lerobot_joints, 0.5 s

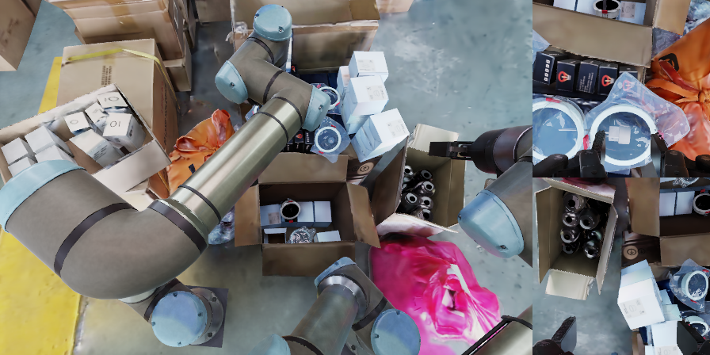R joints 44 -127 110 -96 -71 -41, 375 -323 726, 48 -3 -87, 1 100 -3, 88. L joints 59 -79 89 -106 -85 -46, 588 87 561, 12 3 -99, -29 96 0, 43. Camera 49 55 1268, 40 3 -92, 8 -100 1
{"right_j1.pos": 43.6, "right_j2.pos": -126.7, "right_j3.pos": 109.9, "right_j4.pos": -96.4, "right_j5.pos": -71.3, "right_j6.pos": -41.4, "right_grip.pos": 100, "left_j1.pos": 59.3, "left_j2.pos": -79.2, "left_j3.pos": 89.0, "left_j4.pos": -105.7, "left_j5.pos": -85.1, "left_j6.pos": -46.2, "left_grip.pos": 50}

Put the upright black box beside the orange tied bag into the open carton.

{"right_j1.pos": 43.6, "right_j2.pos": -126.7, "right_j3.pos": 109.9, "right_j4.pos": -96.4, "right_j5.pos": -71.3, "right_j6.pos": -41.4, "right_grip.pos": 100, "left_j1.pos": 56.2, "left_j2.pos": -81.8, "left_j3.pos": 96.6, "left_j4.pos": -112.5, "left_j5.pos": -81.6, "left_j6.pos": -48.9, "left_grip.pos": 49}
